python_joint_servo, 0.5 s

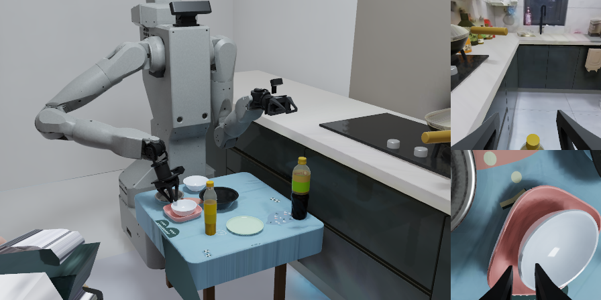R joints -4 -61 42 123 42 -17 58, 392 -203 57, 31 20 -93, 79 49 37, 20. L joints -5 3 -3 -134 3 39 -8, 553 216 403, 100 5 0, 5 -100 1, 53. Camera 1974 -814 875, -83 44 -34, 47 88 0
right.servo_j([-0.075, -1.062, 0.732, 2.149, 0.732, -0.301, 1.004])
right.gripper.move(0.020)
left.servo_j([-0.084, 0.044, -0.047, -2.338, 0.057, 0.682, -0.133])
left.gripper.move(0.053)

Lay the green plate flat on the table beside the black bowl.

right.servo_j([-0.240, -0.894, 0.775, 2.085, 0.787, -0.325, 1.174])
right.gripper.move(0.021)
left.servo_j([-0.108, 0.043, -0.075, -2.172, 0.065, 0.716, -0.142])
left.gripper.move(0.054)
